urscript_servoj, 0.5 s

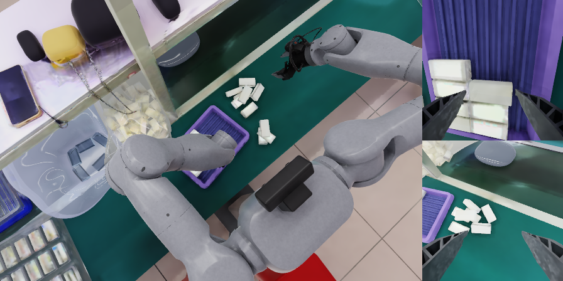R joints -43 17 15 -114 77 26 15, 347 -393 191, 49 22 -84, 39 -92 -1, 82. L joints -6 -89 50 -109 -116 36 36, 279 13 37, 20 5 -98, -96 -17 -21, 77. Camera 120 124 1089, 18 -15 -97, -64 -77 0
servoj([-0.7584, 0.3001, 0.2591, -1.9829, 1.3452, 0.4593, 0.2658]) # right
rq_move(2) # right
servoj([-0.1113, -1.5506, 0.8691, -1.8996, -2.0235, 0.6196, 0.6229]) # left
rq_move(17) # left

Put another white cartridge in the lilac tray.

servoj([-0.1713, -1.5280, 0.8440, -1.9428, -2.0514, 0.6408, 0.6202]) # left
rq_move(1) # left
